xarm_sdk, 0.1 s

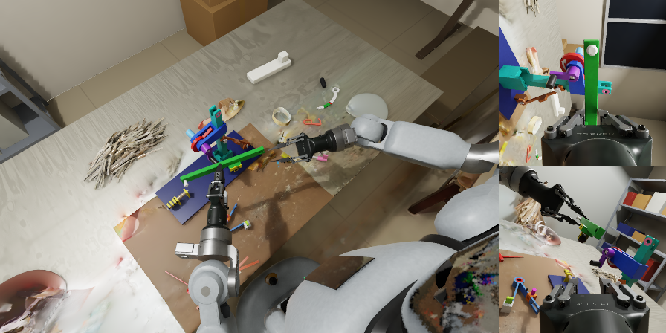R 421 -144 241, 39 90 -18, 86 -29 41, 34. L 442 27 306, 83 -54 -13, 17 2 99, 20. Camera 138 129 960, 36 -24 -90, -55 -83 0
right.set_servo_cartesian([421.5, -143.7, 240.7, 113.2, -63.6, 135.6])
right.set_gripper_position(280)
left.set_servo_cartesian([441.9, 26.9, 305.7, 97.7, 6.2, 57.9])
left.set_gripper_position(166)

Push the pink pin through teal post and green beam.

right.set_servo_cartesian([424.9, -160.2, 239.7, 114.3, -54.0, 134.7])
right.set_gripper_position(320)
left.set_servo_cartesian([459.4, 33.8, 329.0, 96.1, 5.2, 61.7])
left.set_gripper_position(0)
